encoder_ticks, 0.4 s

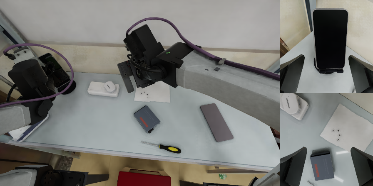R joints 46 111 95 -34 10 13, 356 33 151, 55 33 -76, 50 -87 -2, 87. L joints 3 79 30 32 -32 -14, 374 416 147, 78 58 -24, 61 -79 8, 87. Camera 54 2 560, 52 6 -85, 7 -100 -3
2575,3313,3123,1658,2161,2200,87,2086,2947,2394,2411,1683,1894,87

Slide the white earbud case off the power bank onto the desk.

2611,3424,3229,1714,2174,2190,87,2083,2946,2394,2419,1679,1887,87
